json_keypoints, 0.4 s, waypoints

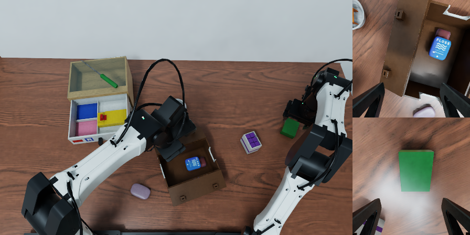R 411 -467 83, 1 0 -100, -47 -88 -1, 75. L 289 -9 164, 19 -22 -96, -81 -58 -3, 67. Camera 18 -35 879, 46 1 -89, 2 -100 -1
{"right": {"points": [410.1, -467.5, 203.5, 433.7, -425.2, 83.9, 389.1, -508.9, 83.1]}, "left": {"points": [266.3, 17.7, 278.4, 253.9, -34.1, 162.5, 324.4, 16.0, 164.8]}}

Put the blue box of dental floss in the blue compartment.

{"right": {"points": [414.0, -472.1, 202.2, 438.1, -431.0, 82.1, 392.1, -514.7, 82.2]}, "left": {"points": [255.7, -33.4, 259.5, 226.3, -82.0, 145.1, 308.5, -52.1, 144.8]}}
